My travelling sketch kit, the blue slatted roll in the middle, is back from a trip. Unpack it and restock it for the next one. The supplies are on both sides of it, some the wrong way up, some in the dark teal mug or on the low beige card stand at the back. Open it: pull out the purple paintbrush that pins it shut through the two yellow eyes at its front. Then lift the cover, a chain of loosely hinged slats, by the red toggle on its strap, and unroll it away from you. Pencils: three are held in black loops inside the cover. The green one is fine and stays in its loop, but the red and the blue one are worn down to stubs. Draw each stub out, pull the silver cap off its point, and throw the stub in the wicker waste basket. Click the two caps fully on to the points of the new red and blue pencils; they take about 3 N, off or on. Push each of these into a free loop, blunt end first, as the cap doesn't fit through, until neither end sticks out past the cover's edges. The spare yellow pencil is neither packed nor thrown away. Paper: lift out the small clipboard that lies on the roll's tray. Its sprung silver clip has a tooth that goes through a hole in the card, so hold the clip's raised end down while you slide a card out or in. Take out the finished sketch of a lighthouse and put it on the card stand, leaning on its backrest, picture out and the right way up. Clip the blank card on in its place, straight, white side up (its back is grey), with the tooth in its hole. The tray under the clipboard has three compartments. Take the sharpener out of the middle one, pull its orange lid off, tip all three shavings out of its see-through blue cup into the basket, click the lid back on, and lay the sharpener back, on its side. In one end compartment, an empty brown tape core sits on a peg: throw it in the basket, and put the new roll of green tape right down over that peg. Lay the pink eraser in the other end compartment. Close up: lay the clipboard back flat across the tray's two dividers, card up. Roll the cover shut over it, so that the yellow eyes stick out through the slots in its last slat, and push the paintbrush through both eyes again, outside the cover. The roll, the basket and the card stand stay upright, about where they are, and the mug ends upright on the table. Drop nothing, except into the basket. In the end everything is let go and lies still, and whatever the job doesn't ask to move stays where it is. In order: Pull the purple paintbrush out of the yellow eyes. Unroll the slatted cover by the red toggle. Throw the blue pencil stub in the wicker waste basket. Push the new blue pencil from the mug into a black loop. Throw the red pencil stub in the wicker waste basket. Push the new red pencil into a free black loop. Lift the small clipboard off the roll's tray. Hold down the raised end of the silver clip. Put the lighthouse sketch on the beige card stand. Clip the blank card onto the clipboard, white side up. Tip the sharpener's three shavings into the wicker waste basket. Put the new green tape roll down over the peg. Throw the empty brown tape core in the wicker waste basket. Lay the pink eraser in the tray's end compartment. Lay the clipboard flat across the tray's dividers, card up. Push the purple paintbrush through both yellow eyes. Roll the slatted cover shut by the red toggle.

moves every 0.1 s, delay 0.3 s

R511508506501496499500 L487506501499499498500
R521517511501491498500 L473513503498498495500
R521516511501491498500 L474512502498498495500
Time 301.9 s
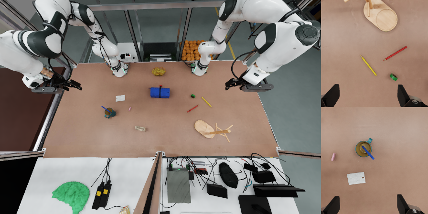C570 R346646337499600506400499498089e358594449 L616644332503600501400503503089e621594448

R528519515501489496492 L468515504497498493500
R532519519500487495492 L467515505496498492500
R536521523500485494493 L464516506495497491500
R529515522499488496500 L472512507495497492500
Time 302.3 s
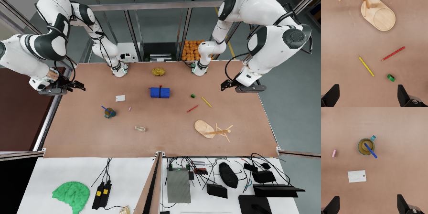C570 R350652338499600510400500492088e358594449 L608648332505600501400505502089e620594448

R530516523499488496495 L471512508495497492493
R532518524499487495495 L471512508495497492493
R535521526499485494495 L467514508494497491494
R528516522499488495500 L474510507495498492500
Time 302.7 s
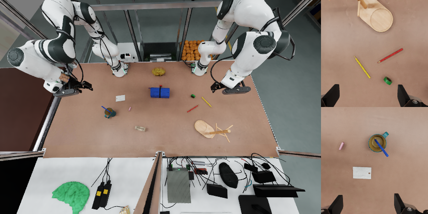C570 R359658342501599512402504480081e359594452 L597653333511599499401511500089e618594448

R529517522499488495495 L472512506495498492500
R531518523499487495495 L471514505495497492500
R535521524499486494500 L466517504494496491500
R528516521499489495500 L472514502495497493500
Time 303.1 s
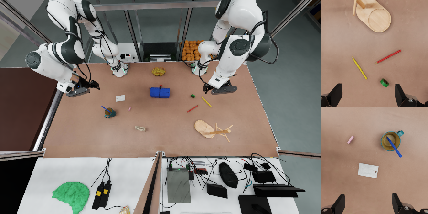C570 R367665347503599515406508468076e360593455 L587658335518598497402518498082e616594449

R529516522499488495495 L470517502495498493495
R530517522499487495495 L470518502495498492495
R535520524499485494495 L466521503495497491495
R528515520499489495500 L472517502495498493500
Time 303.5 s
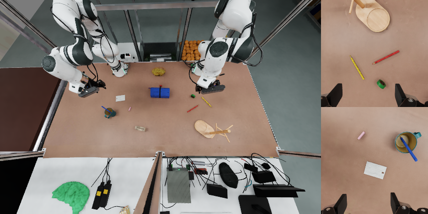C570 R376672351505598517410512457071e361593457 L577663337525597494403524495082e613595448

R529516521499489495500 L470519504494499496500
R530517522499489495500 L471520505493499498500
R534519523499487494500 L469522507491499499500
R527514520499490495500 L476517506493500499500
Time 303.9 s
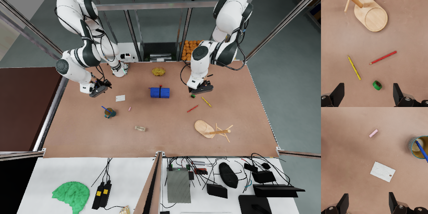C570 R384679356506598520417516447066e362593458 L567669340531595492405530492077e611595446

R528515521499489495491 L475519508492500499495
R529516521500489495491 L474520509492500500495
R534519523500487494491 L470524511491500500500
R527515519499490495500 L477519510492501500500
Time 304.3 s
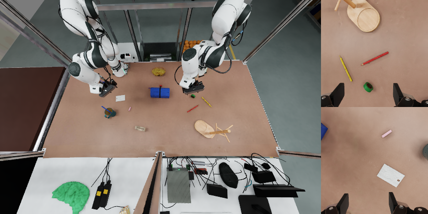C570 R393685360507597523423520439065e363593459 L558675342530594487405529491077e609596446

R528517518499490495495 L476520511492501500500
R530519518500489495495 L475522512492501500500
R534522520501488494495 L472525513491500500500
R528517516500490495500 L478519511492500500500
